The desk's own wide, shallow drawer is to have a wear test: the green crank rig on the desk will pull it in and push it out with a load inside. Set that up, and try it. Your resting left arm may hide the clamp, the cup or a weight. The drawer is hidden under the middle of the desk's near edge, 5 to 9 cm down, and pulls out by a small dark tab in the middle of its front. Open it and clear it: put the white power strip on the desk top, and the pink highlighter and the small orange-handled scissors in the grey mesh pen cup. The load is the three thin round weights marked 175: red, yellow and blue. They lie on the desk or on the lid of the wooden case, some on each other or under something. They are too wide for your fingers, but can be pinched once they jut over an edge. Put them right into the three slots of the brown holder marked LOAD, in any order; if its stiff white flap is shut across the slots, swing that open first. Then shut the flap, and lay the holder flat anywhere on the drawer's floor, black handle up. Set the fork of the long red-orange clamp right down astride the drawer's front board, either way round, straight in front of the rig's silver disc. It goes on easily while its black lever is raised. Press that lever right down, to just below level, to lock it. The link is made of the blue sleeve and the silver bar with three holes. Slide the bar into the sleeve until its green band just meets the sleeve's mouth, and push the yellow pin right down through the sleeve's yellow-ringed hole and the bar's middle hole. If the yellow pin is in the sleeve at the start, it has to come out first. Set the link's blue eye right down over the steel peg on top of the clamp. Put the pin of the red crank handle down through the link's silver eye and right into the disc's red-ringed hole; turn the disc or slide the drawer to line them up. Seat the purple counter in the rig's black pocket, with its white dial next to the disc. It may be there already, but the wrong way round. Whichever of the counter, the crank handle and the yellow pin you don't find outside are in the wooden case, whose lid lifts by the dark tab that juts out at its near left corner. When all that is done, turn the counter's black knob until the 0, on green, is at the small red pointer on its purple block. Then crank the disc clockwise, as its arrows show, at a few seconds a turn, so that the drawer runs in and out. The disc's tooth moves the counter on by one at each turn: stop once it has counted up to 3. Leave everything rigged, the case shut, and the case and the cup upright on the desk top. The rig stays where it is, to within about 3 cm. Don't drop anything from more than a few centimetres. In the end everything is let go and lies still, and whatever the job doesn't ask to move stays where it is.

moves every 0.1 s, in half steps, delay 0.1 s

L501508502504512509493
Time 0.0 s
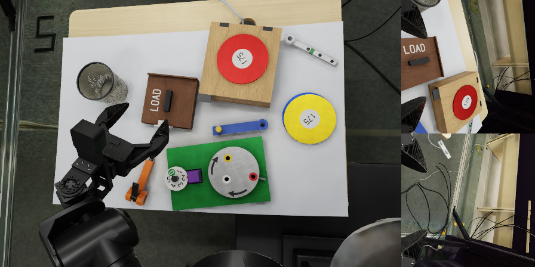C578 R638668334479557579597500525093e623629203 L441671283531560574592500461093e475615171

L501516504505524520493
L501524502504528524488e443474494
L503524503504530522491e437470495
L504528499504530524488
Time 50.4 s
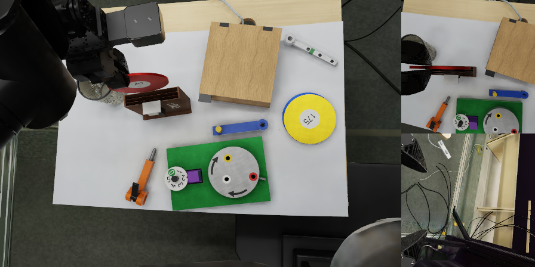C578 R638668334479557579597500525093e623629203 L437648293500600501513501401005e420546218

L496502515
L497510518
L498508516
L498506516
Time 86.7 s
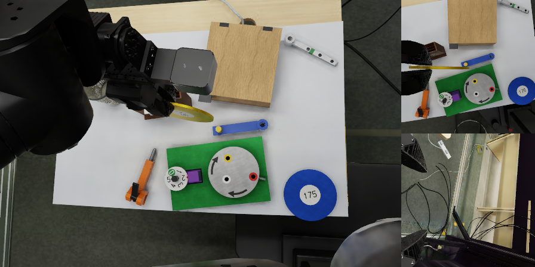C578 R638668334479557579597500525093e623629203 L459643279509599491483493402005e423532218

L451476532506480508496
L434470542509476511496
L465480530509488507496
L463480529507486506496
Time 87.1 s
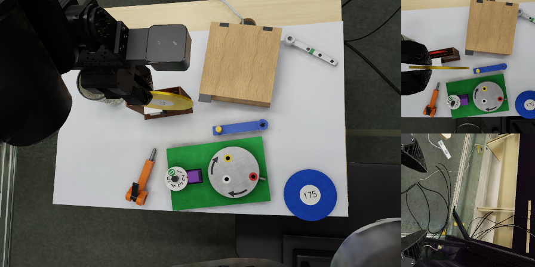C578 R638668334479557579597500525093e623629203 L449639284505600495498495400005e424530217

L451474532506480508496
L436466542509478511496
L453492534508484508496
L465520530507488506496
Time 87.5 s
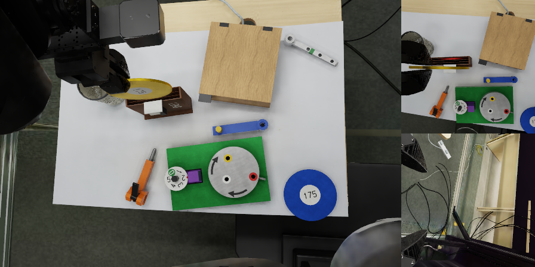C578 R638668334479557579597500525093e623629203 L438636289500600498512498401005e424530217

L487540517506496502496
L497538510
L501534504
L500520506
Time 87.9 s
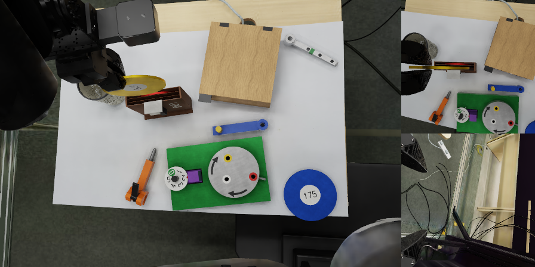C578 R638668334479557579597500525093e623629203 L437643290500600499513499401005e423533219

L500514506
L498516508
L500518506
L500514506
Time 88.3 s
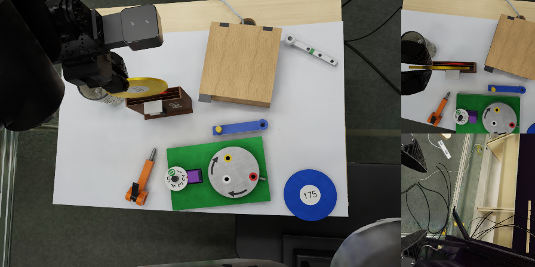C578 R638668334479557579597500525093e623629203 L437646290500600499513499401005e422536219

L500512506
L500510508
L500512506
L500510508
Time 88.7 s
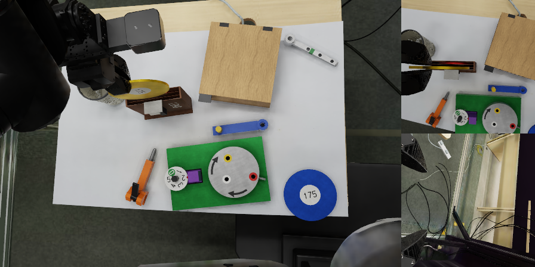C578 R638668334479557579597500525093e623629203 L437648290500600499513499401005e422537220

L500506508
L500502508
L500500508
L500500508
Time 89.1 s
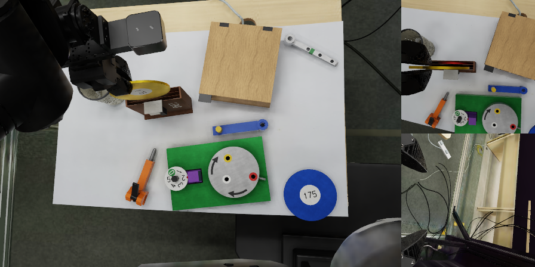C578 R638668334479557579597500525093e623629203 L437649290500600499513499401005e422538220

L501500504
hold
hold
hold
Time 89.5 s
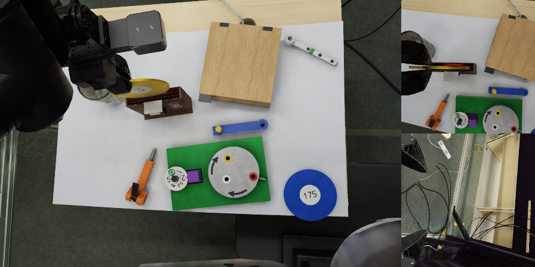C578 R638668334479557579597500525093e623629203 L437649291500600500513500401005e422538221

L504508501
L506516502
L508514500
L505510504
L501510504
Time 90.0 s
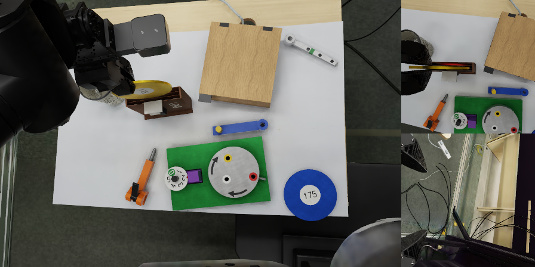C578 R638668334479557579597500525093e623629203 L438652291500600500513500401005e421540221

L501512502
L499510502
L499510502
L498510501
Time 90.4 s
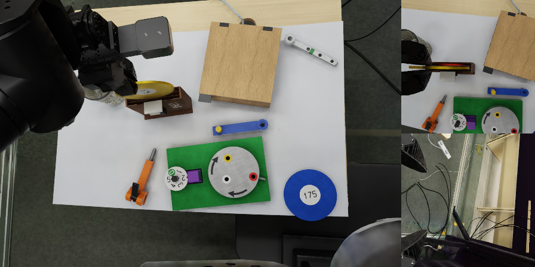C578 R638668334479557579597500525093e623629203 L438654291500600500513500401005e421542222

L498508501
hold
hold
hold
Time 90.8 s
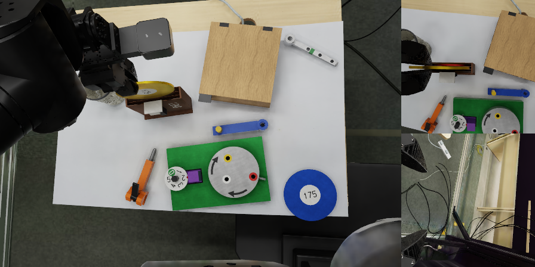C578 R638668334479557579597500525093e623629203 L438655291500600500513500401005e421544222

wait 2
L500512500
L500526500
L501548498
L501564498
L503568497
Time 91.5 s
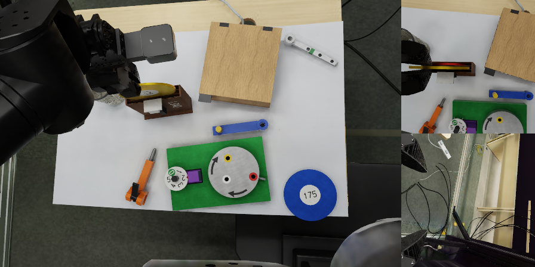C578 R638668334479557579597500525093e623629203 L438663291499600501512501401005e420550223

L503560497
L502546499
L502536499
L502530499
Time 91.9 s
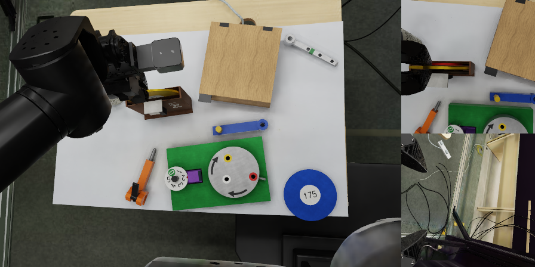C578 R638668334479557579597500525093e623629203 L438673291500600500513500401005e420559224

L500526500
L500516500
L502512501
L502512501
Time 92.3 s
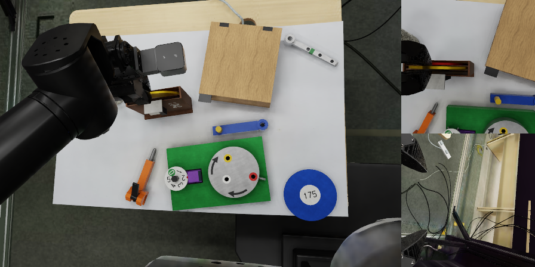C578 R638668334479557579597500525093e623629203 L438677291500600500513500401005e421563224

L501514498
L501512498
L500512500
L502512501
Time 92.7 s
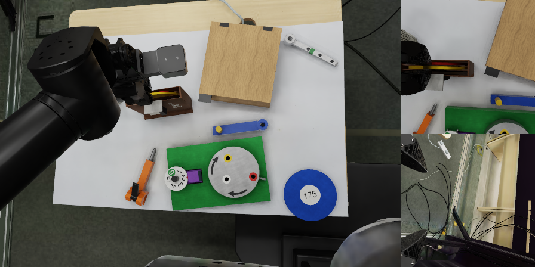C578 R638668334479557579597500525093e623629203 L438680291500600500513501401005e421565224

L502508501
hold
hold
L501500498498502499514
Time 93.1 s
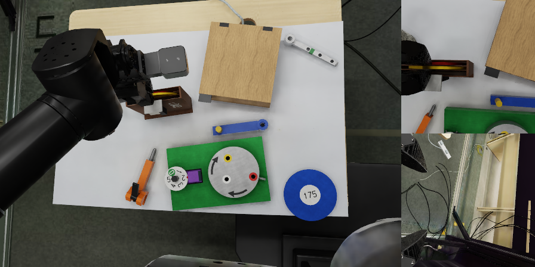C578 R638668334479557579597500525093e623629203 L438681291500600500513500401005e421566224

L501500498498502499508
L499500502500500500505
hold
hold
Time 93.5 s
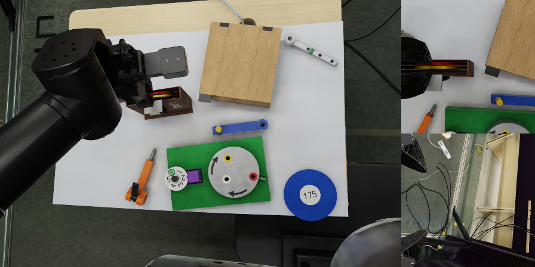C578 R638668334479557579597500525093e623629203 L438681291500600500512500401012e421564224

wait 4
L505456495
L511412491
L526426482501518502500
L545466467501530502500
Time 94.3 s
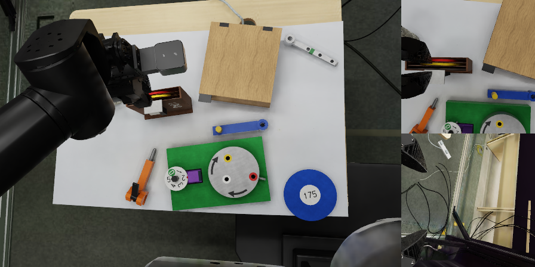C578 R638668334479557579597500525093e623629203 L440669290499600500509500400012e420556223

L547494457498526499500
L545500457498524499508
L550500454500526500508
L555502451498526499506
